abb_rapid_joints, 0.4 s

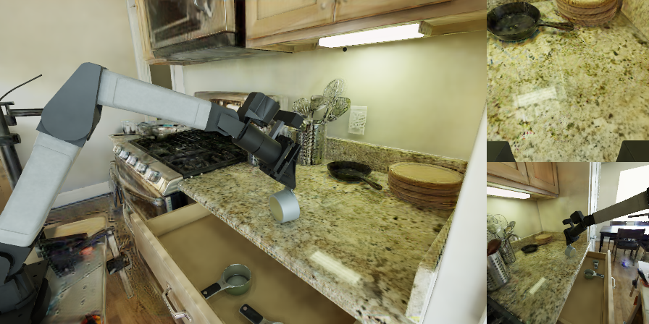R joints -6 124 104 -17 0 0, 585 -66 105, 80 -9 -59, -11 -99 0, 31. Camera 222 -498 361, 45 83 -33, 87 -48 -3
MoveAbsJ [-6.5,124.0,104.3,-16.6,-0.2,0.0], vmax, fine, tool0;
g_MoveTo 30.9;

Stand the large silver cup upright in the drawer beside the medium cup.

MoveAbsJ [-6.5,124.6,106.1,-18.7,-0.2,0.1], vmax, fine, tool0;
g_MoveTo 33.0;
